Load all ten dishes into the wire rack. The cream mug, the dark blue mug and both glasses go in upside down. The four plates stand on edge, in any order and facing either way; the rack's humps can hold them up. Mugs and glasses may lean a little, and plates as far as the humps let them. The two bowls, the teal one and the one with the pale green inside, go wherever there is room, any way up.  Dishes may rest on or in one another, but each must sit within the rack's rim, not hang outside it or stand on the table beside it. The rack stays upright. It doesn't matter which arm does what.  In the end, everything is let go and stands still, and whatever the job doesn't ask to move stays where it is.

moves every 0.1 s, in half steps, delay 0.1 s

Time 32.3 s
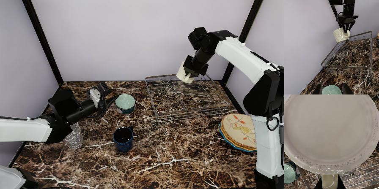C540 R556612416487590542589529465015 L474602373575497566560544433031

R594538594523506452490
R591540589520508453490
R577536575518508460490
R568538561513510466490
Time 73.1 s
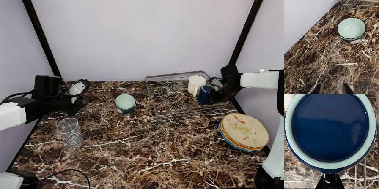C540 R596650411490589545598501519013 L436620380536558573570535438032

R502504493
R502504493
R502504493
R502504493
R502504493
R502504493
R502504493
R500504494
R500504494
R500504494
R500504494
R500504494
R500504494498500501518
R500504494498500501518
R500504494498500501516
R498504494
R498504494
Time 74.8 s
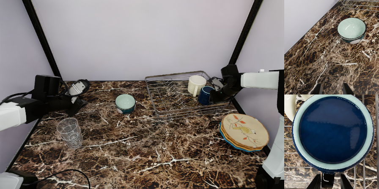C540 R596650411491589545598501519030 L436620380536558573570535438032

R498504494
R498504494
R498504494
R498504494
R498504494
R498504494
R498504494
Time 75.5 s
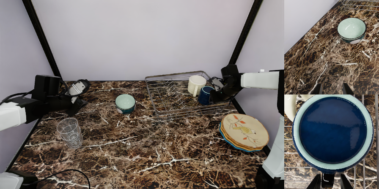C540 R596650411491589545598501519030 L436620380536558573570535438032

R500504494
R498504494
R500492487492500501500
R499480479487500500500
R501446472485500499500
R502414470485500499500
R506382464490504489493
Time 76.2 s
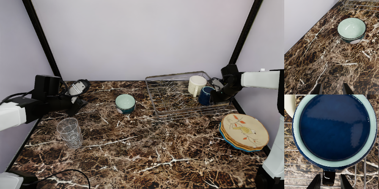C540 R596650409491591541598501519030 L436620380536558573570535438032

R511358464498506475493
R497370456502506463500
R480396448500504458500
R477432459501504466500
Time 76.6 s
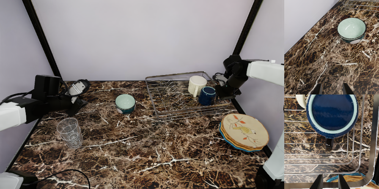C540 R597636399501595531598493519023 L436620380536558573570535438032

R480452456500506464500
R489456455504510463500
R493452467508510468500
R484456455509508465500
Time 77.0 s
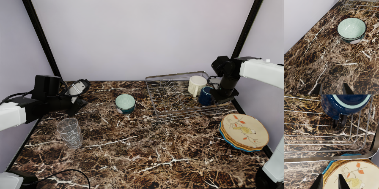C540 R592633389516596524595478523023 L436620380536558573570535438032

R487466445508510463500
R490474448509510465500
R488476441511508464500
R490476440515508463500
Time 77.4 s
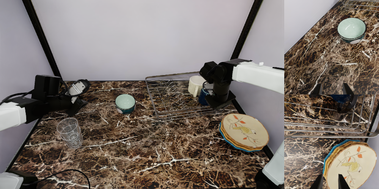C540 R587632378531593521590464525023 L436620380536558573570535438032

R493476443515506465500
R487478439518504466500
R489480438520502466500
R489482438522502467500
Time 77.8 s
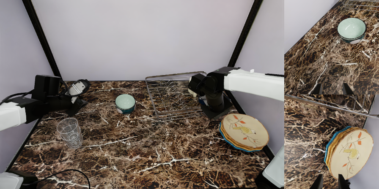C540 R584633367546586522582450527023 L436620380536558573570535438032

R488486436523498469500
R490490436524496471500
R493492443522496473500
R490500446523488475500
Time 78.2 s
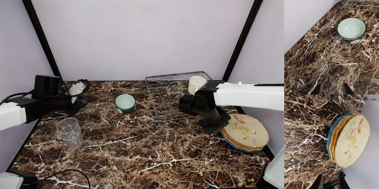C540 R581635353558577526571436531023 L436620380536558573570535438032

R489506455522484478500
R491506469519486481500
R502510495516488486500
R514512514514490491500
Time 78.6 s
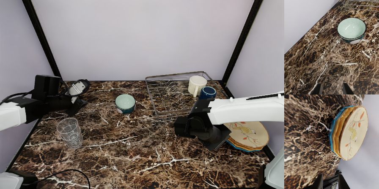C540 R580638344563570534561429535023 L436620380536558573570535438032

R519516523512492492500
R512510530511494496500
R505502532513496502500
R504498530513496502500
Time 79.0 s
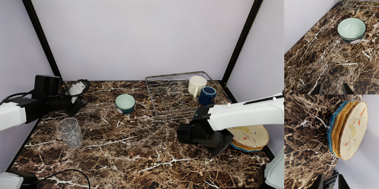C540 R584641343566566535556425536023 L436620380536558573570535438032

R504496528511496502500
R504494528511496502500
R504492528511498502500
R504492528511496502500
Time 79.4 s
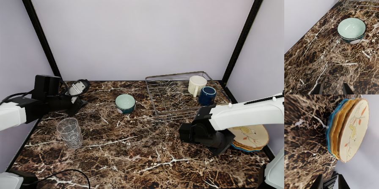C540 R587643344567566534555425535023 L436620380536558573570535438032

R499490526511496502500
R494488525514496504500
R490486525514496504500
R489486523513496502500
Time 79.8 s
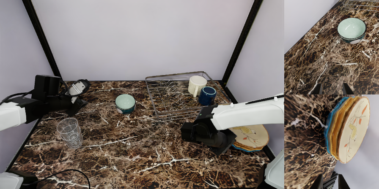C540 R589644344568566534555425536023 L436620380536558573570535438032

R489486523511496502500
R489486523511496502500
R490488520511496502500
R489490517510498503500
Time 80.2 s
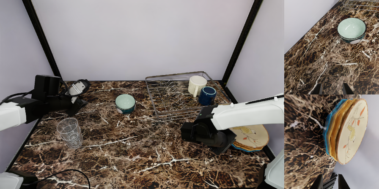C540 R589643345567565536555424535023 L436620380536558573570535438032

R490492514506498504500
R491494510
R494496506
R496498501
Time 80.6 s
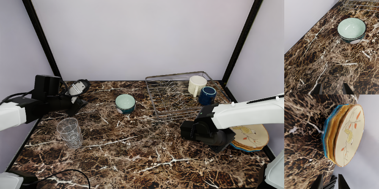C540 R588642347566564539555423533023 L436620380536558573570535438032

hold
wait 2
R501510510501500502500
R502518525501500504500
R516528535503506503500
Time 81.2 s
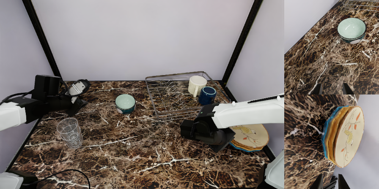C540 R588642348565565539556424532023 L436620380536558573570535438032

R530536538502510499500
R535540534499510496500
R540544528495508491500
R541540515492504490500
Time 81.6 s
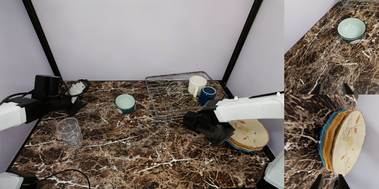C540 R591645354566566536561425526023 L436620380536558573570535438032

R544534506492504490500
R535526496493500492500
R523520494495498493500
R512516492495498493500
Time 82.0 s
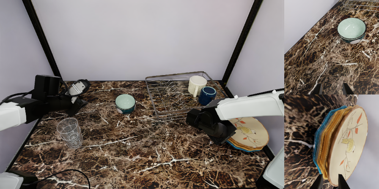C540 R596648357568566533561425525023 L436620380536558573570535438032

R509512490496498495500
R509510490496498495500
R509512490496498495500
R513510495496498495500
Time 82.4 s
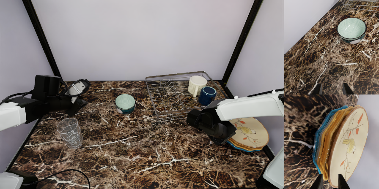C540 R596648357568566533560424526023 L436620380536558573570535438032

R514506504496496495500
R519502512
R524500515
R527498516502498499500
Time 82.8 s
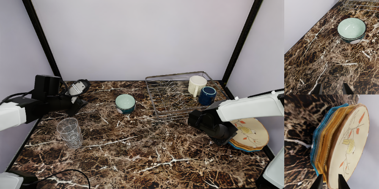C540 R599650357569565532558424528023 L436620380536558573570535438032

R527496518
R516496516
R517504513504500501500
R514510510
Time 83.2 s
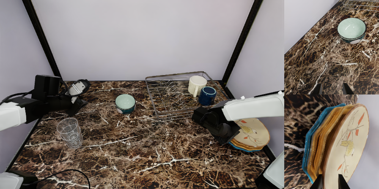C540 R602650359568565533559424528023 L436620380536558573570535438032

R512510509
R510512505
R511514502
R513516500500502500500
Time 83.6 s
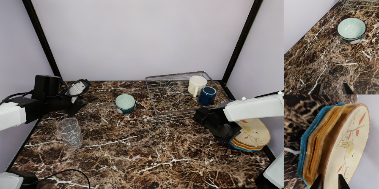C540 R604651359569564533557423528023 L436620380536558573570535438032

R510516499
R506514498497504503495
R503512497497502503495
R502512495
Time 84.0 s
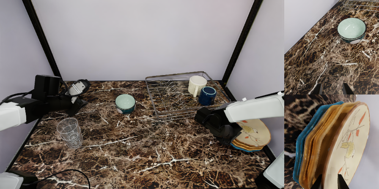C540 R605652360570563534557422527020 L436620380536558573570535438032

R502510495
R502508495
R502508495
R502508495496502501482
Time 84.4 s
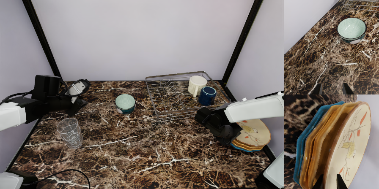C540 R605652360570563534557423527018 L436620380536558573570535438032

R501508496496502501482
R501502497498500501492
R499504498498502501493
R499504498498502501493
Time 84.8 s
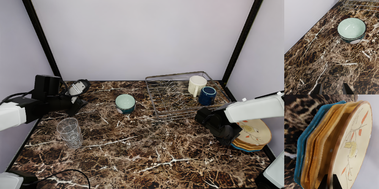C540 R605653360569564533558423527008 L436620380536558573570535438032

R499504498498500501493
hold
hold
hold
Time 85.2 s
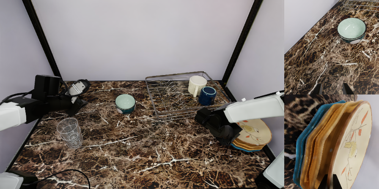C540 R606653360570563533557422527008 L436620380536558573570535438032

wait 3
R500480487494502500493
R502458476488504496493
R494426477488504496493
R485398482493504498494
R473386495507508508494
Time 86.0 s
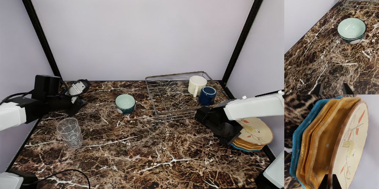C540 R606649359571564529557423529006 L436620380536558573570535438032

R463386504519512519500
R463388515531518523500
R471380527541522521500
R478378529546526522497
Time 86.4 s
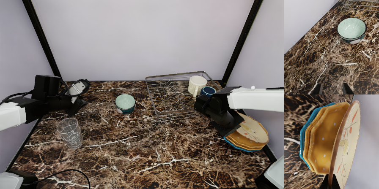C540 R600640358565572525568431525004 L436620380536558573570535438032

R485380529546528522497
R488382525547530524497
R490384525547532524497
R492386526547534526497
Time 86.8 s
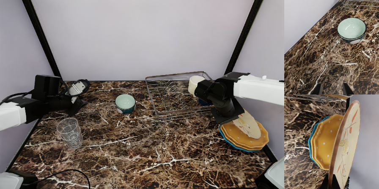C540 R593628363554579527582443503004 L436620380536558573570535438032

R494386525547534526497
R494388525548536528497
R492388526546536528497
R492390526547536530497
